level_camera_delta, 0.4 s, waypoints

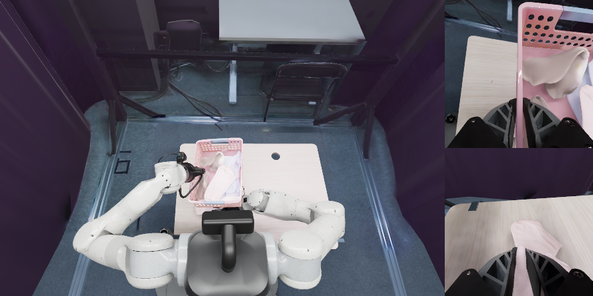R 1 1300 423, -80 60 4, 6 1 100, 9. L -88 1054 509, 32 81 50, 94 -34 -5, 6. Camera 1367, 2 86 51, 100 -3 0

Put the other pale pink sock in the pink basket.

R525490501500503500491 L500500500500500500494
